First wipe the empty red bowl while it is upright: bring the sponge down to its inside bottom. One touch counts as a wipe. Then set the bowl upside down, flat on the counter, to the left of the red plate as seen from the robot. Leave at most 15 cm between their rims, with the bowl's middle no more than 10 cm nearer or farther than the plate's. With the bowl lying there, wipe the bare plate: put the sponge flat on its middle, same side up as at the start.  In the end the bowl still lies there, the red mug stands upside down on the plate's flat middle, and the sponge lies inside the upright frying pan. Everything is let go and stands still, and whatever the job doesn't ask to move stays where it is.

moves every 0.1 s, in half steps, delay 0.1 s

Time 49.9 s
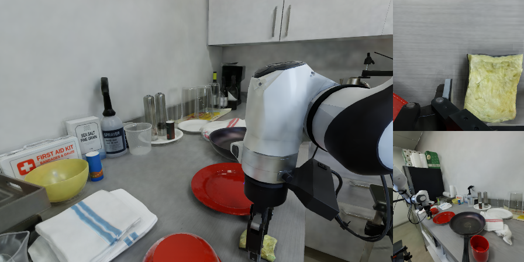C518 R526585329500600500451500413074e616444327

hold
hold
hold
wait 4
R502498498500500500460
R502498498500500500460
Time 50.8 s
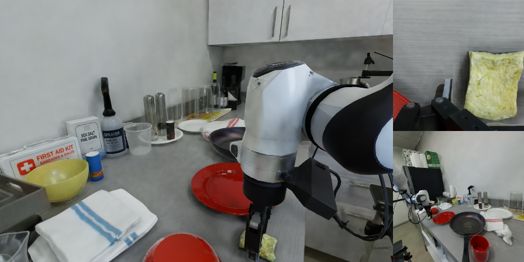C518 R526585330500600500451500413071e616444327

R502498498500500500460
R502498498500500500460
R502498498500500500460
R502498498500500500460
R502498498500500500460
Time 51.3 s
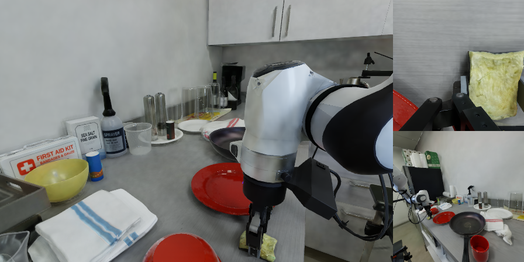C518 R526585330500600501451500413046e616444327

R502498498500500500460
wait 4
R502478500
R502456500
R503430516
R503408534
R503424562
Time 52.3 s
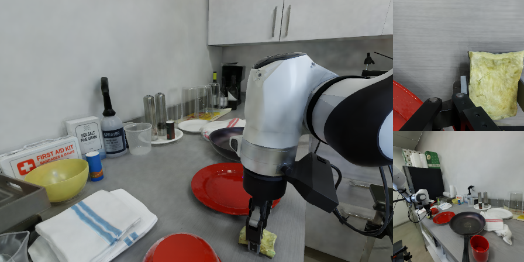C518 R525579331500600501451501413046e618443327

R503448585
R503476599
R504494575
R500502572
R496502574
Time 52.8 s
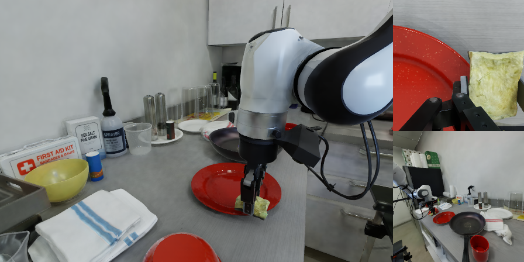C518 R526572346499600501451501413046e623440330

R493502586
R492504570
R489506575
R489508577
R488508589
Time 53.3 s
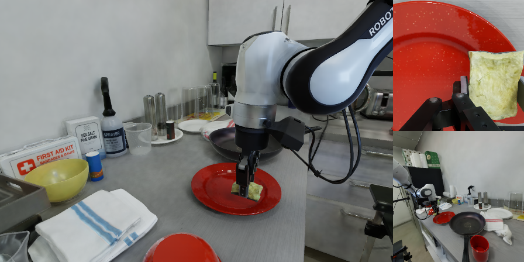C518 R526571359499600501451501413046e622441334

R488508571
R487514575
R487518575
R487520575
R489536559
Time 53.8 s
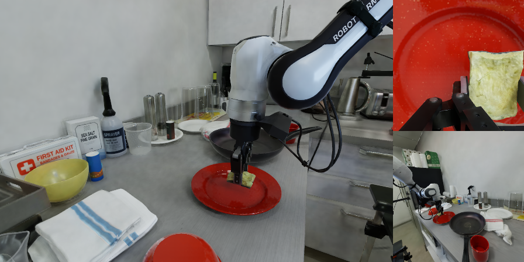C518 R526572373499600502451501413046e620443337

R489544537
R488550519
R487548511
R483538509
R483532509
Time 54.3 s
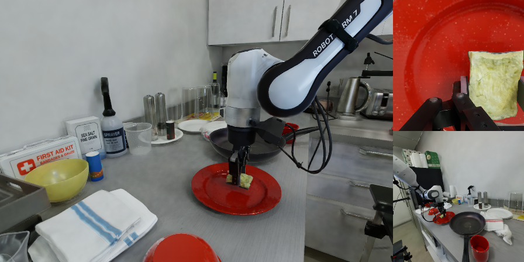C518 R526579377501600501451501413046e616446340

R483528509
R485520509
R485520509
R485520509
R485522509
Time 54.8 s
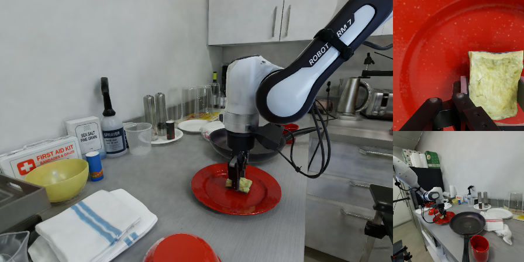C518 R526581377501600501451501413046e614447340

R485522509
R487520509
R487518509
R487514509
R487512509
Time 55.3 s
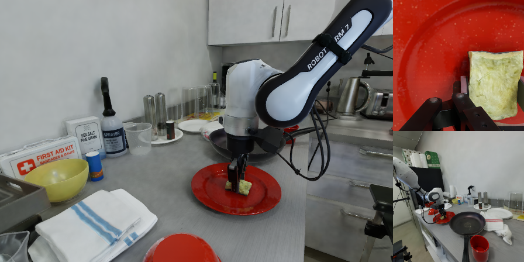C518 R526583377501600501451501413046e614448341

R487510509
R487510509
R487510507
R490508503
R494506499
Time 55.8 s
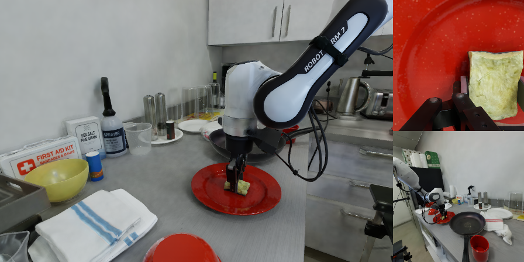C518 R525584379500600501451501413046e613449341

R496504498
R498504498
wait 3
R500486498
R500472498
R502432500
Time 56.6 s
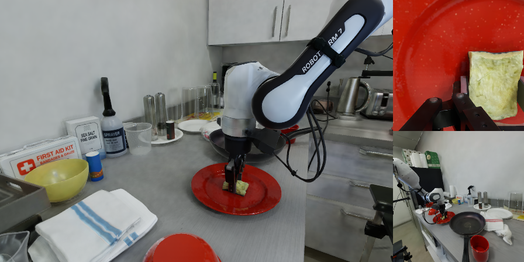C518 R524584379500600501451500413046e613449342

R506394503
R522376522
R536372543
R550404567
R559438583
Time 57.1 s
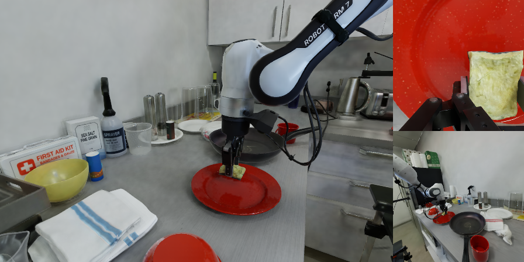C518 R523569384498600501451500413046e618445342

R560466590499500494490
R547482560499500494490
R543486558499500494490
R539486562
R542486574
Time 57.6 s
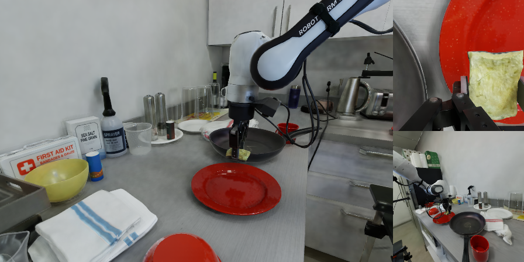C518 R530566398498600501452500412046e622444345

R535486563
R536488567
R536488571
R539490580
R533490563
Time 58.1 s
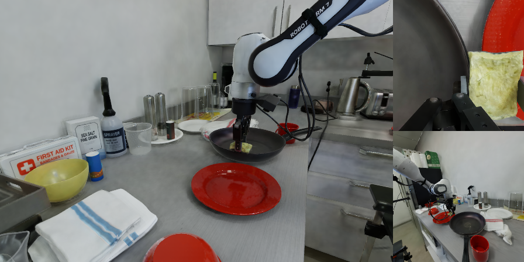C518 R535566412498600501452501412046e622445349

R534490567
R534488571
R537488580
R532488565
R532492567
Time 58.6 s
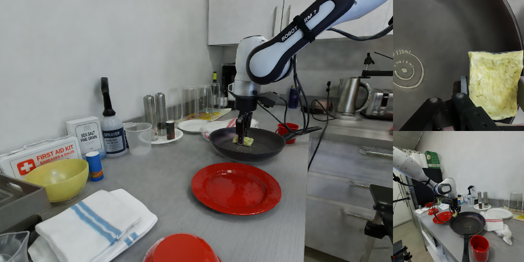C518 R541566426499600502452501413046e622448354

R532496571
R532496571
R530518565
R527536555
R519534534
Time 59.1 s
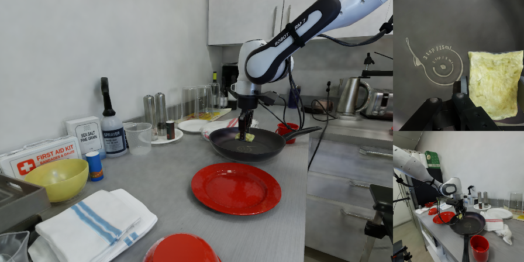C518 R545569438499600501451500413046e620451359

R510540521
R503536512
R499532508
R499526506
R501518506
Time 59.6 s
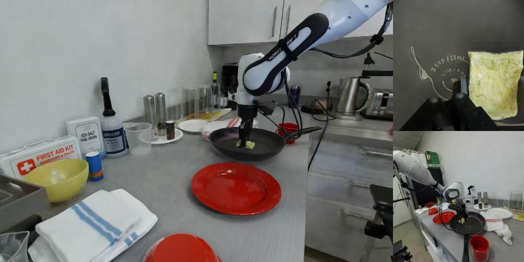C518 R547579440500600500452500413046e617456363

R502512504
R502508504
R502504504
R502502504
R502500504
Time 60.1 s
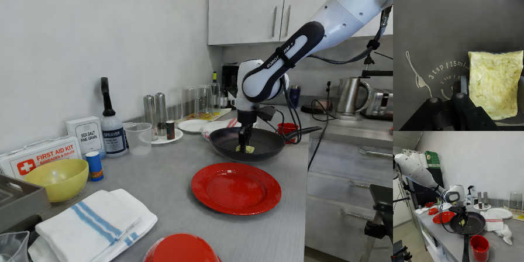C518 R547583440501600500452500413046e616458364

R500500504
R500496504
R500496504
R500494504500500500522
R500494504500500500522
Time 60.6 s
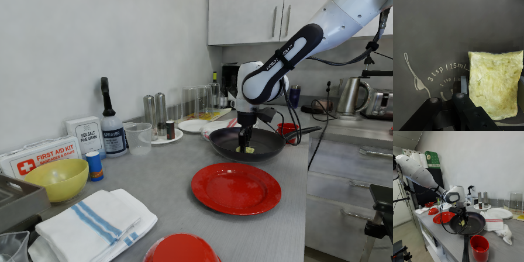C518 R547584440501600500452500413046e616458364

R502494504500500500522
R502494504500500500515
R502492504500500500506
R502492502
R504494500
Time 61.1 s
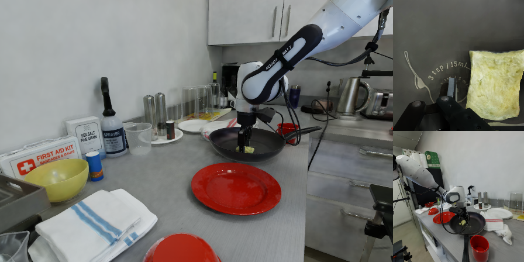C518 R546584441500600500452500412067e615459364

R504494498
R504496498
R504496496
R504496496
R504496496
R504496496
R504496496
R504496496
R502496496
R502496498
hold
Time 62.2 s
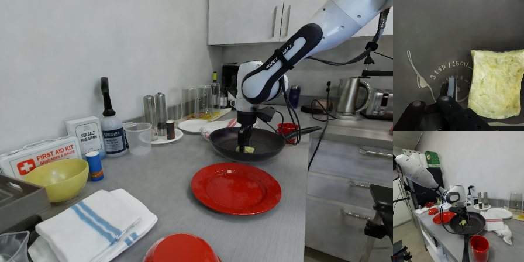C518 R547583441500600500452500412067e616458364

hold
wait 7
R500486498
R500470498
R500428498
R500390498
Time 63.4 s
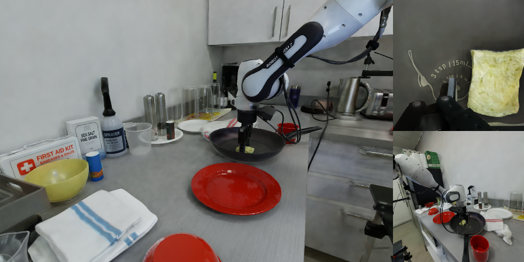C518 R547581441500600500452500412067e617456363

R513370507
R525366518
R549398534502502500464
R566432546502502498464
R568464548502500498467
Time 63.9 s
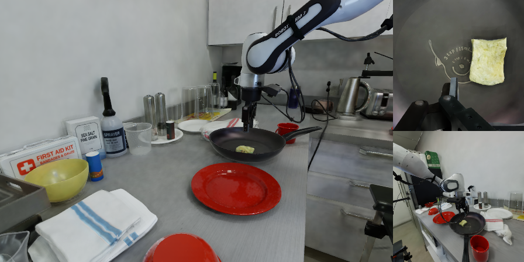C518 R551558443499600499451499413054e624449359

R576488551502500496477
R578498551502500496487
R582500551
R563498540
R565496542
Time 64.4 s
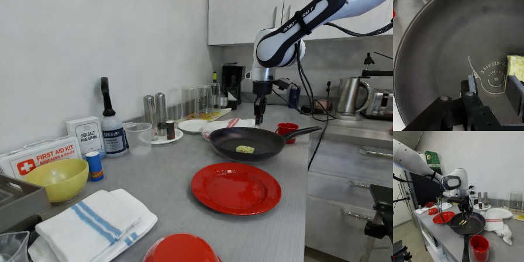C518 R566557453500600499450499413032e628447361

R566494544
R576492551
R563494542
R565494542
R567494542500502500500
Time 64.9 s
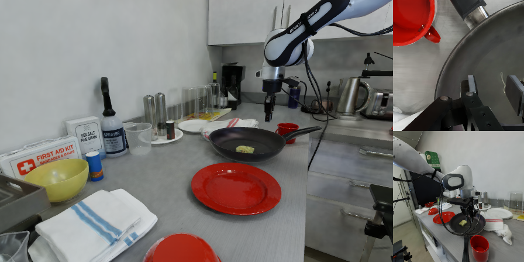C518 R578556461501600500450500413032e632447363

R574494549
R559494541
R560494543
R560492547
R568492554
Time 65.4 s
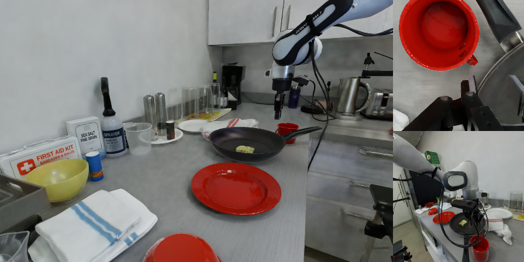C518 R591556467501600500450500414032e635447365

R554492547
R556492551
R552494553
R549496554
R546498552
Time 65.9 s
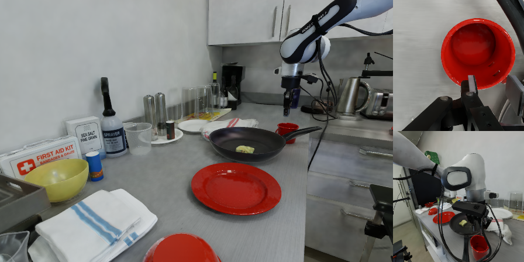C518 R603554474500600500450500414032e638447367

R536504547
R524516542
R513524537
R507528533
R505528533
